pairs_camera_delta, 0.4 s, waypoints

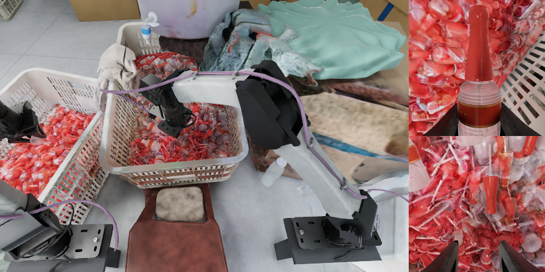R -94 -21 712, -6 36 93, 51 -79 34, 35. L -541 4 667, 4 45 89, 90 -41 17, 29. Camera 912, 3 -56 -82

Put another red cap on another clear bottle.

R: position x=-5 y=-8 z=+26 rotation rx=+5.4 ry=-1.6 rz=-3.1 grip=-1 | L: position x=-8 y=+71 z=+40 rotation rx=-14.9 ry=-5.8 rz=-10.9 grip=-29
